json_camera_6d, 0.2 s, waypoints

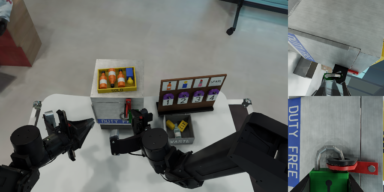R -30 65 715, -43 -52 73, 1 -82 -58, 42. L -156 78 693, 65 -43 63, 1 -82 -57, 6. Camera 780, 1 -58 -82
{"right": {"position": [-0.030, 0.065, 0.715], "rotation": [-0.903, 0.241, -0.357, 0.011, -0.816, -0.577], "gripper": 0.042}, "left": {"position": [-0.156, 0.078, 0.693], "rotation": [-0.763, -0.376, 0.526, 0.008, -0.819, -0.574], "gripper": 0.006}}

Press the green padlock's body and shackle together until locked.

{"right": {"position": [-0.031, 0.066, 0.714], "rotation": [-0.906, 0.236, -0.351, 0.012, -0.816, -0.578], "gripper": 0.000}, "left": {"position": [-0.157, 0.079, 0.695], "rotation": [-0.771, -0.369, 0.519, 0.007, -0.820, -0.572], "gripper": 0.007}}
